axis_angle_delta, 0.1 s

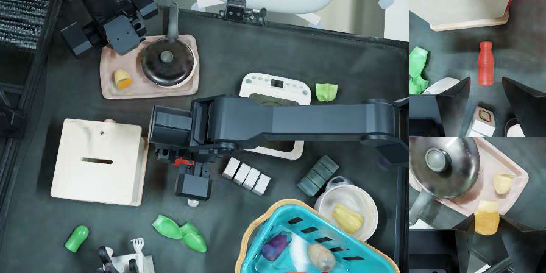R -195 -232 84, 1 1 -100, 66 -75 0, 29. L 28 -49 55, 8 -25 -96, -100 2 -9, 46. Camera 147 -3 768, -23 -3 -97, -13 99 0

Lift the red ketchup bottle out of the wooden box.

right position: 0.0 0.0 -0.5; rotation: -0.88 0.11 0.46 0.2; gripper: 2.3
left position: 0.0 -0.1 -0.4; rotation: -0.62 -0.53 0.58 0.1; gripper: 4.6
